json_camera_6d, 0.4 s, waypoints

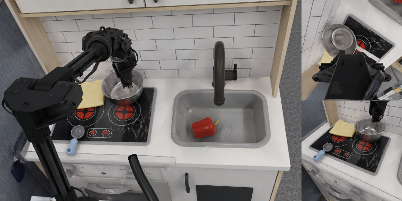R -67 -55 848, 6 48 87, 43 78 -46, 29. Camera 794, -15 -63 -76
{"arm": {"position": [-0.067, -0.055, 0.848], "rotation": [0.902, -0.402, 0.159, 0.427, 0.778, -0.460], "gripper": 0.029}}

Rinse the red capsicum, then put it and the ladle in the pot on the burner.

{"arm": {"position": [-0.052, -0.039, 0.869], "rotation": [0.914, -0.386, 0.121, 0.396, 0.789, -0.470], "gripper": 0.030}}
